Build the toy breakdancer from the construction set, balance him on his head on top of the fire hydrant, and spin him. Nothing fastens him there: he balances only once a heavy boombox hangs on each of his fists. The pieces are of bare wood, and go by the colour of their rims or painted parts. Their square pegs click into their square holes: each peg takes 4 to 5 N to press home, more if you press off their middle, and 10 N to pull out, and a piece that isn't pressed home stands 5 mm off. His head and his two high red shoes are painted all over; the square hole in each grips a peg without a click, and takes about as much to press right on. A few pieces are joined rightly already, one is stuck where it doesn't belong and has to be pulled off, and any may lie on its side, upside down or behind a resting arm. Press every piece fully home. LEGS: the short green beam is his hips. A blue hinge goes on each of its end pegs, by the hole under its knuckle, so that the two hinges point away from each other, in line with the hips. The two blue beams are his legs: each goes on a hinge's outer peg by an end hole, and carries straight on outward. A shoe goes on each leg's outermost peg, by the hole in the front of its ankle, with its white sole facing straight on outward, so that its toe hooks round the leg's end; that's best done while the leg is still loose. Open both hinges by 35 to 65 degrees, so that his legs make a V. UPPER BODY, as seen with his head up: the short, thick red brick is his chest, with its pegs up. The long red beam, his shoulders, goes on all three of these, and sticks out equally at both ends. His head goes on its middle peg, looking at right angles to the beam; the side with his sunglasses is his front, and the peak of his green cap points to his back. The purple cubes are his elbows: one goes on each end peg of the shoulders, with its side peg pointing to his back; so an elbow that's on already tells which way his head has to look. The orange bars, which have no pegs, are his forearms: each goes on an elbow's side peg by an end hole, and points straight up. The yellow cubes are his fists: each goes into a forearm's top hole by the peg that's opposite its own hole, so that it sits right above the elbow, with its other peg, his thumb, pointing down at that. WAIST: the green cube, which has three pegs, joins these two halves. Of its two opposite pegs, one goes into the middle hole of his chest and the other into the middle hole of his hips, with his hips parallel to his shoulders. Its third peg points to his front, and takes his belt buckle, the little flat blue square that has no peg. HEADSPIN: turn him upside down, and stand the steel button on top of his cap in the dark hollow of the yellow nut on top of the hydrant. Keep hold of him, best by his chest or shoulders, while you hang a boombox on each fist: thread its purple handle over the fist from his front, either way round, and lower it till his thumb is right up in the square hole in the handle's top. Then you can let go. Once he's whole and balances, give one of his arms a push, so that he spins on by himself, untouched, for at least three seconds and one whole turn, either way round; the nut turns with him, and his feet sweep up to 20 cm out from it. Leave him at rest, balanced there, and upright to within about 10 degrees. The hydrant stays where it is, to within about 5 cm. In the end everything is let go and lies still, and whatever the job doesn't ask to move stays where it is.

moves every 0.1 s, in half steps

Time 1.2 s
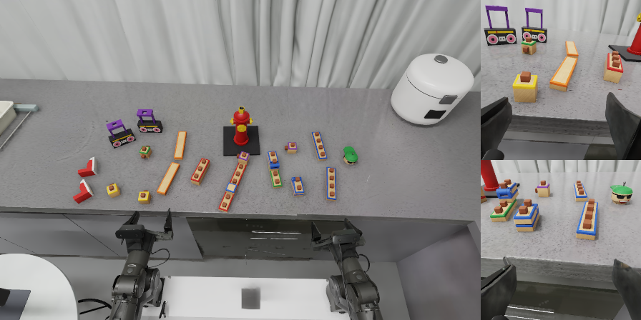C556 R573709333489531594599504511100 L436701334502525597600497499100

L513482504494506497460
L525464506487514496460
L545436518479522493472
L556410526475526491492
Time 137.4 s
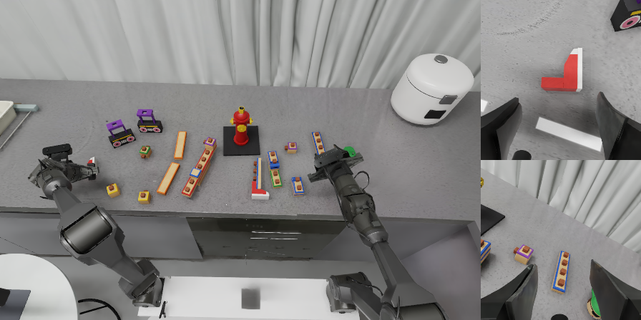C556 R569674376490531595589460522054 L370698370480585548597508525079

L485540542503498492500
L485538545503498492500
L488522542507498493500
L488516537509496494500
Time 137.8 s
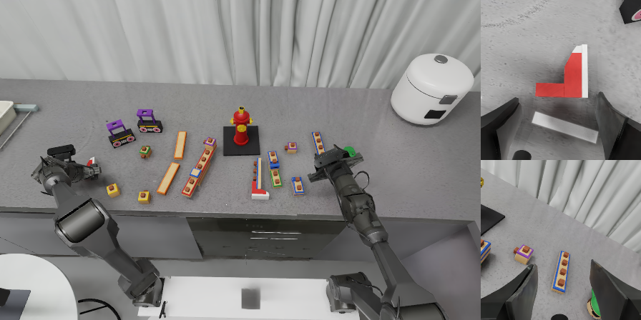C556 R569674376490531595589460522054 L368705373485588545597505523079

L489514535507496496500
L491512534507496496500
L492506530509496497500
L492504527509496497500
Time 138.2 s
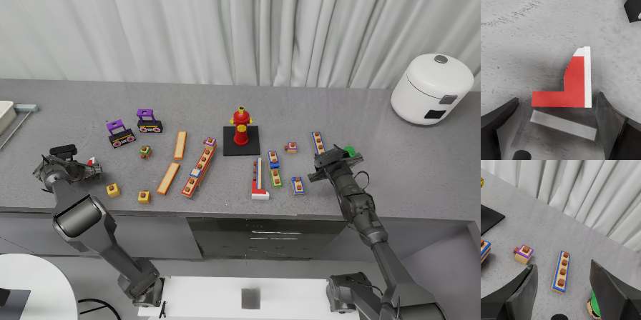C556 R569674376490531595589460522054 L368708375487589544598504522079

L492504527509496497500
L492504527509496497500
L492504527509496497500
L494504528509496497500
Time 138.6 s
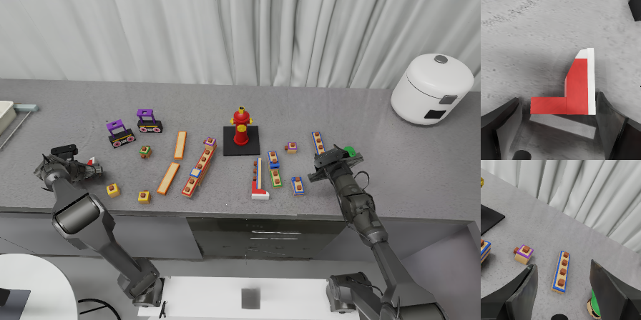C556 R569674376490531595589460522054 L367710376488590543598503521079

L494500525510494499500
L495496521510494499500
L494492520510494499500
L495492518510494499500
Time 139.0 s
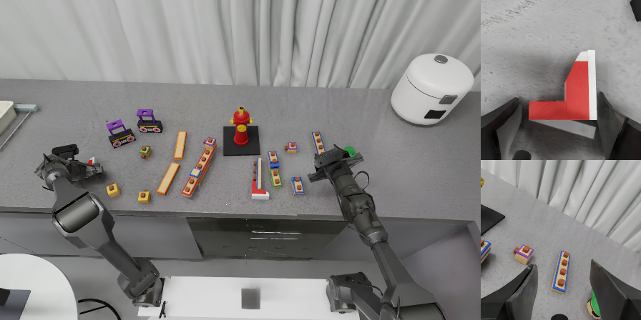C556 R569674376490531595589460522054 L367711377488590543598503521079

L495492518510494499500
L497492517510494499500
L497492517510494499500
L497492517510494499500
L497492517510494499500
L497492517510494499500
L498494516510496499500
L500496511507496499500
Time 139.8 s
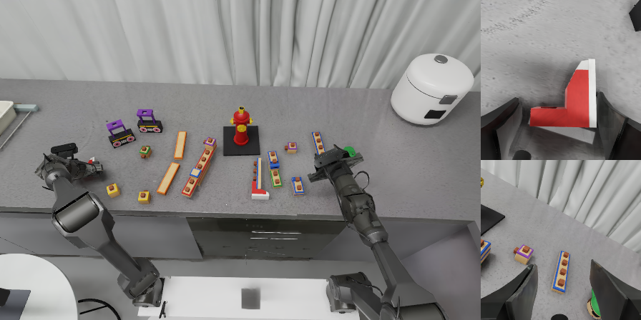C556 R569674376490531595589460522054 L366710379487588546597502523079

L500500506
hold
L501502499
L503502497
L504502496
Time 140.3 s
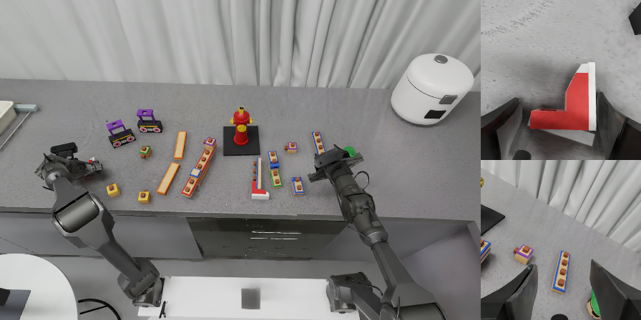C556 R569674376490531595589460522054 L366710379487588546597502523079

L504502496
L504502496
L503498497
L503498497
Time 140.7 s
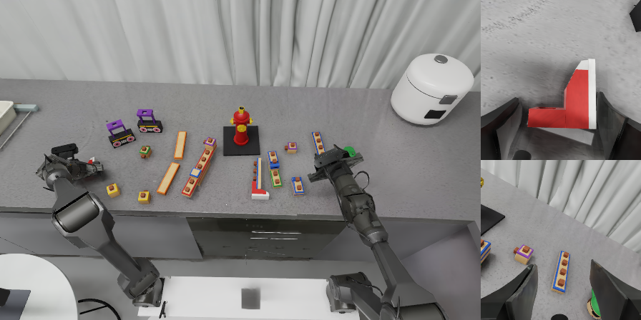C556 R569674376490531595589460522054 L367711379487588546597501524079

L501496499
L501496499
L501496499
L501496499
L501496499
L501496499
L500494497
L499496499
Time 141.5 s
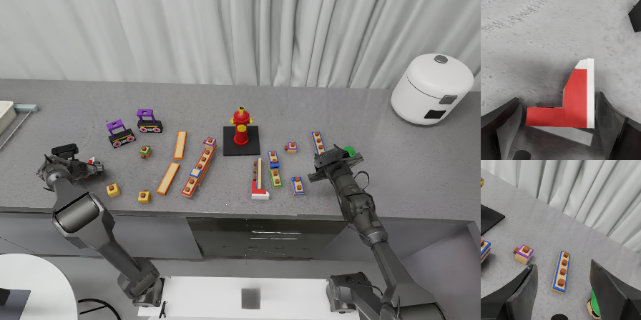C556 R569674376490531595589460522054 L367710379488588546597501524079

hold
hold
hold
L499498499499500499460
L499498499499500499460
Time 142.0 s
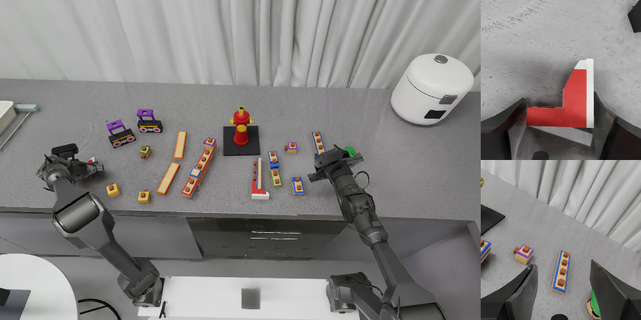C556 R569674376490531595589460522054 L367710379488588546597501524059

L500498500499500499460
L500498500499500499460
L500498500500500500460
L500498500500502500460
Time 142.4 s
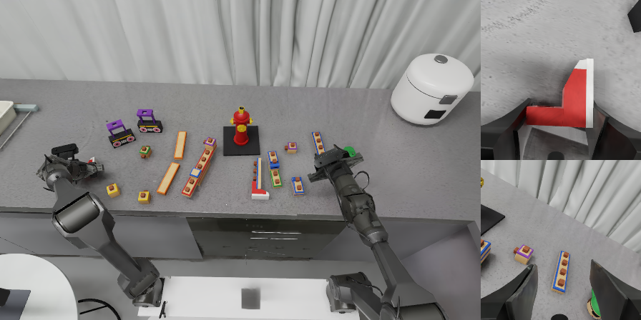C556 R569674376490531595589460522054 L367710379488588546597501524054

hold
hold
hold
hold
L500474500
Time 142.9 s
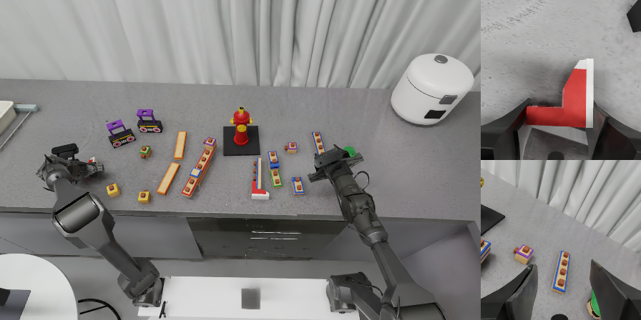C556 R569674376490531595589460522054 L367710379488588546597501523054

L501450499
L500446497499512501490
L497452491499522504490
L496474490498532507490
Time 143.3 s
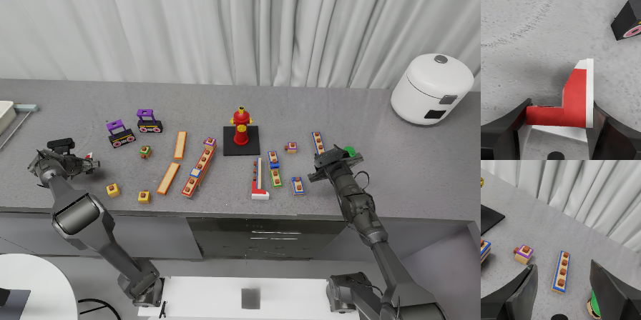C556 R569674376490531595589460522054 L367703379491588547599502516054

L497490491498538507490
L500496494501542507490
L503502497503542506490
L501516499503536503490
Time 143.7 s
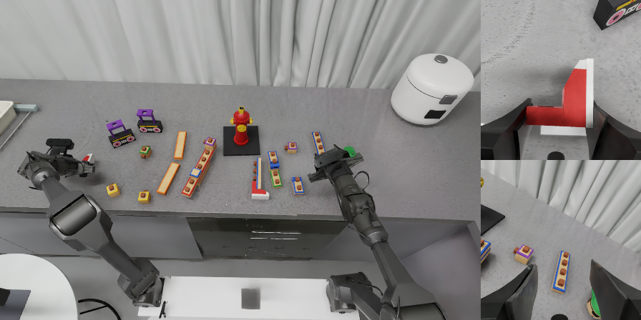C556 R569674376490531595589460522054 L367701377497587550599507493054

L501524501501530499490
L503538503497518491490
L506546503495510489490
L507542502495504486490
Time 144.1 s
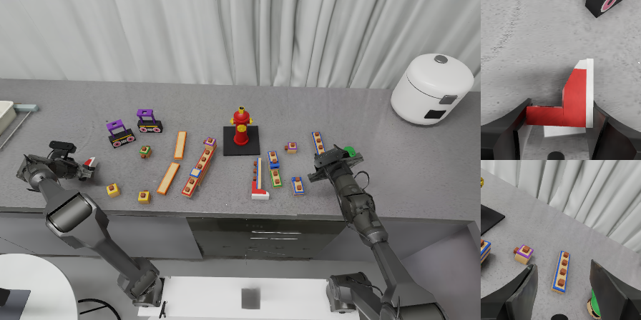C556 R569674376490531595589460522054 L367706377503587549598506483054

L508536500496502487490
L508524500497500489490
L508518500497500491490
L508514500497500491490
